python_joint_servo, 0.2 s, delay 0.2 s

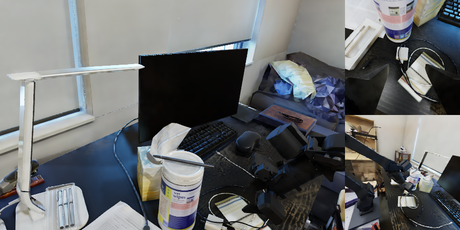R joints 6 62 30 -23 -8 -11, 268 49 128, 55 19 -81, 33 -94 0, 65. Camera 170 561 591, 51 -73 -45, -79 -60 8
arm.servo_j([0.099, 1.084, 0.519, -0.398, -0.131, -0.195])
arm.gripper.move(0.065)

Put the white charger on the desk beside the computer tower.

arm.servo_j([0.192, 1.363, 0.409, 0.035, -0.053, -0.079])
arm.gripper.move(0.066)
